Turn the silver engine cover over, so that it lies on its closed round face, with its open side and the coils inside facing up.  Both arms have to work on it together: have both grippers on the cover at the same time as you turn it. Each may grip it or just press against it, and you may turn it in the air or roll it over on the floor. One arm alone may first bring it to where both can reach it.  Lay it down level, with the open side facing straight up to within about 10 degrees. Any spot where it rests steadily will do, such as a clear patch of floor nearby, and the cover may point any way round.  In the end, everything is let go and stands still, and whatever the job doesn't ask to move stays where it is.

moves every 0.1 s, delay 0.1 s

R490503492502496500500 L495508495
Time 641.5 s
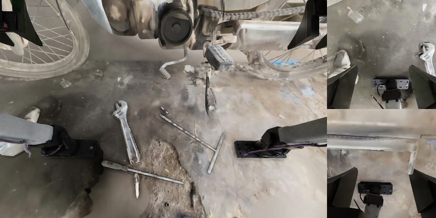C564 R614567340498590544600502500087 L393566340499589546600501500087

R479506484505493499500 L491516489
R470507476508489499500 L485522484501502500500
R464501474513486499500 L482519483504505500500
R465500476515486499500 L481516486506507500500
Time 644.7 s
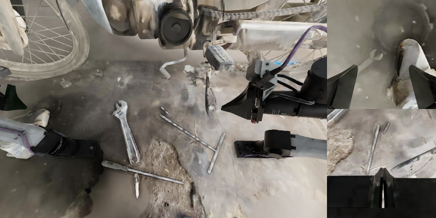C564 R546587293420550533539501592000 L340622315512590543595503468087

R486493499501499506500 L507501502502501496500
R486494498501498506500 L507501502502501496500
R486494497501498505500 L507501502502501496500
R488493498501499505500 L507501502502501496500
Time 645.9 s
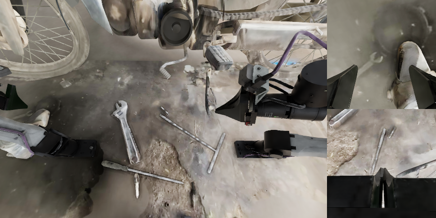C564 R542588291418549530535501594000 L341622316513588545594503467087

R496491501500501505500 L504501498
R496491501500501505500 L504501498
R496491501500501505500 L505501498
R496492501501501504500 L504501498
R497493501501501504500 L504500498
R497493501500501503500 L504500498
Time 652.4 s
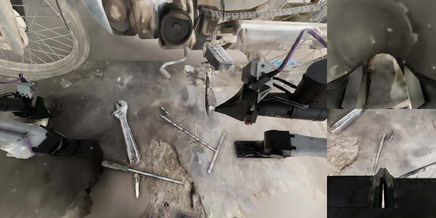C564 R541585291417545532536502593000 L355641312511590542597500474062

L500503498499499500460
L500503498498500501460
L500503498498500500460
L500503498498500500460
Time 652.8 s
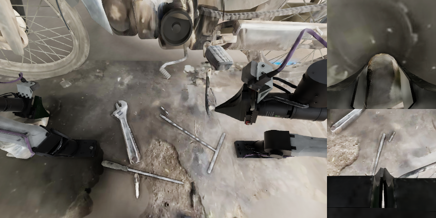C564 R541585291417545532536502593000 L355641312511590542597500474050

L500503498498500500460
L499503498
L499503498
L499502498
L499503498
L499503498
L499502498
L499502498
L499503498
R488502497500497500500 L497496502500500502490
R476503493500494500500 L495490505502500503490
R463507491500492500500 L494486513504502504490
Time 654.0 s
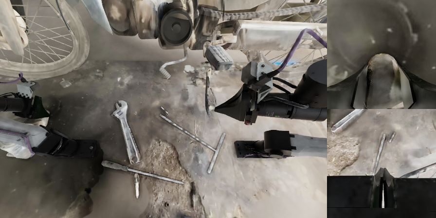C564 R538586290416546528533502594000 L355641312511590542597500474050

R456509492500492501500 L492483522505503505490
R453506493500493503500 L491479531507504506490
R466500496501495504500 L490479530508503505490
R465498496501496505500 L490479535509502505490
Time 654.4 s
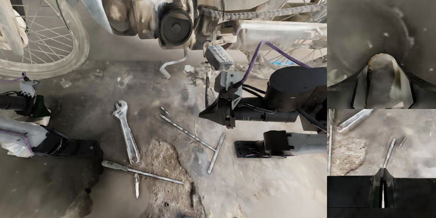C564 R526592288416549522526501596000 L357641314512591540596500470050

R462499497501496506500 L490479541510502504490
R454502497501495506500 L493479549511503504490
R465499499501497505500 L491478544511502504490
R464498501501497506500 L494478545511500503490
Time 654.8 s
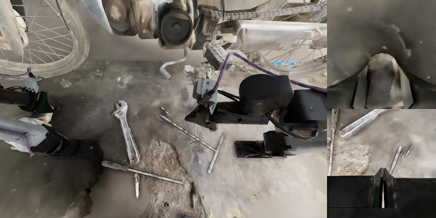C564 R517598287416550519523501597000 L358641320514591539595500468050

R459493502502498508500 L499479546511499502490
R451498503501498508500 L504480551511498500490
R461495502501498507500 L501480544511498500490
R461492505501499508500 L504480542510494499490
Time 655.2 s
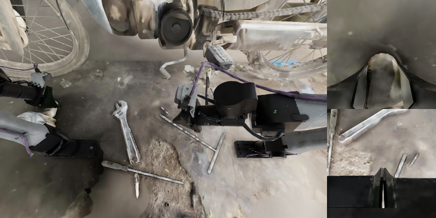C564 R507603287415550518522501598000 L362641327514591538594499467050

R457491507502499509500 L509481541509491498490
R450497509502499508500 L516482544507489497490
R463498507501499506500 L511482538508489497490
R463498509501500506500 L510483534507486497490
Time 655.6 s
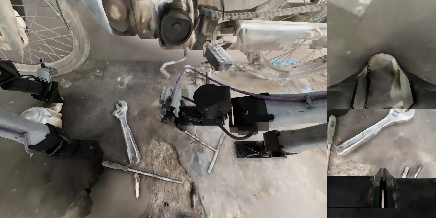C564 R497606289414547518522502598000 L367641333514591538595498470050

R460497512501500508500 L510483531507482497490
R452502516501501507500 L515484532506480496490
R465502513501501505500 L512484528506483496490
R465501514501501506500 L510484525506482497490
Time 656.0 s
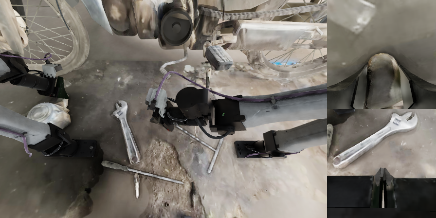C564 R487611291413545519522502598000 L371640338510591539598497481050

R463500519502502507500 L510485522506480498490
R455506524502502506500 L513485523506478498490
R467506520501502504500 L510485520507482498490
R469506521501502504500 L508483519507481498490
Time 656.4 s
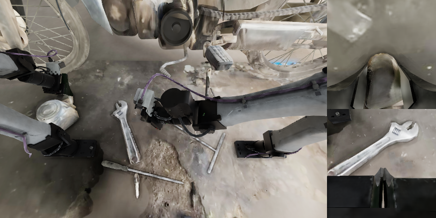C564 R477615294412543520523502597000 L375641342505592539600497493050

R466505523501502505500 L509483518508480498490
R458509527501503505500 L512483519508478499490
R469509522501502503500 L510483517508482499490
R471511522501502503500 L510483517508481498490
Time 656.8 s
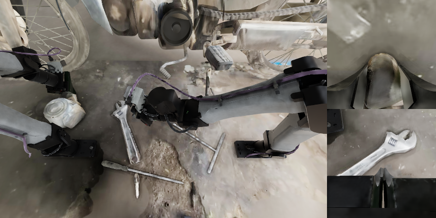C564 R467618299411541522525502597000 L378641343500592539600498506050

R469509525501502504500 L508482517508480499490
R461512530502503504500 L511482518509478499490
R472512524501502503500 L509482517509482499490
R473513524501502502500 L507482517510481499490
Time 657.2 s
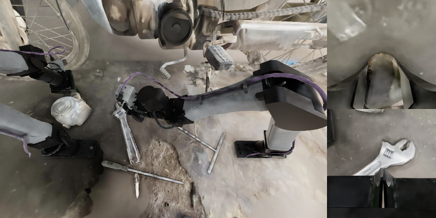C564 R458623305411538525528502596000 L382641345494592538598498520050

R470513526501502502500 L507482517510480499490
R462514531501503503500 L509481519510478499490
R475516525 L507481519510482499490
R477520525 L506481518511481499490
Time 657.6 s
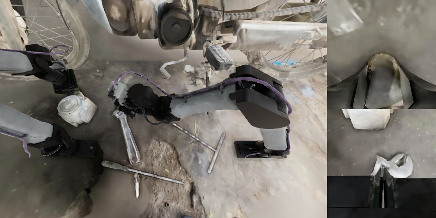C564 R449624311410534527530502595000 L384641345489592537595499531050

R476520524500502499500 L505481518511481499490
R472519527 L506480518511480499490
R479523524500502498500 L506480519511482499490
R490524518499501496500 L504480518511485499490
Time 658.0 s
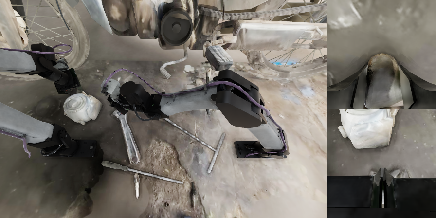C564 R439626317409531529531503595000 L386641346484592536590499543051

R492522515500501497500 L503480518511484499490
R492520515 L504480518511484499490
R490518515500501499500 L505480519511484499490
R492519515 L505480519511485499490
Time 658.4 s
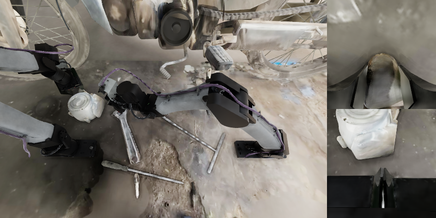C564 R436628319409530530532503595000 L388641346481592534587499550051

R494520514500501498500 L503480518511486499490
R495519514500501499500 L503480518511486499490
R495518514 L503480519511487499490
R494517514501501500500 L504479519511487499490
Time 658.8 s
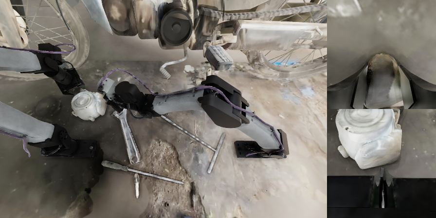C564 R434630320409529530532503595000 L389641346478592533582499557051

R494514514 L504479519511488498490
R497514512 L502479520511490498490
R498512511 L502479520511492499490
R499510511 L502479520511493499490
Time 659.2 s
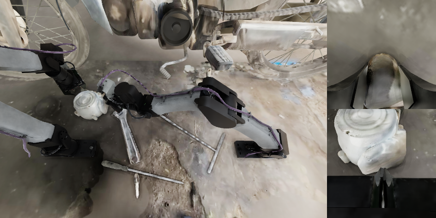C564 R433631321409528530532503595000 L389641346477592532580499560051

R499509511 L501479520511493499490
R499510511 L501479520511494499490
R499510511 L501479520511494499490
R499510510 L501479520511494499490
R500511510 L501479521511494499490
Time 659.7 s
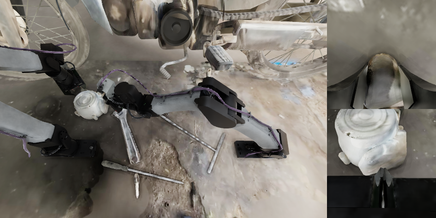C564 R433631321409528530532503595000 L389641346477592532580499560051

R500511511 L501479521511494499490
R500511510 L501479521511494499490
R500511510 L501479521511494499490
R500511510 L501479521511494499490
R500511510 L501480520511494499490
R500511510 L500480520511496499490
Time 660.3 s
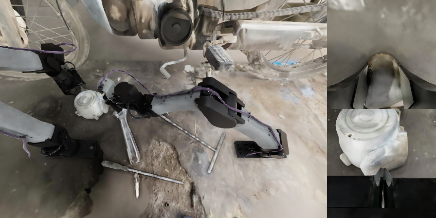C564 R433631321409528531532503595000 L390640346475591532578499562051

R500511509 L499482519510497499490
R500507506 L499485519509498499490
R499502502 L499485519509498499490
R498498499 L499485519509499499490
